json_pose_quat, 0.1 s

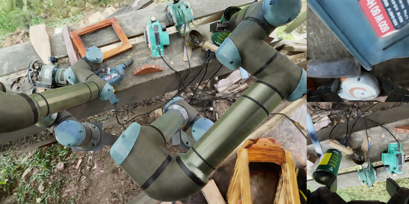R 379 -360 426, 49 1 -87, -2 100 0, 88. L 345 298 16, -1 34 -94, -100 -2 0, 82. Camera -73 -66 1007, 26 -1 -96, -2 -100 1
{"right": {"position": [0.379, -0.360, 0.426], "rotation": [0.256, -0.009, 0.967, 0.001], "gripper": 0.088}, "left": {"position": [0.345, 0.298, 0.016], "rotation": [0.122, -0.703, 0.689, 0.125], "gripper": 0.082}}

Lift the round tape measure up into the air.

{"left": {"position": [0.345, 0.300, 0.013], "rotation": [0.122, -0.703, 0.689, 0.126]}}
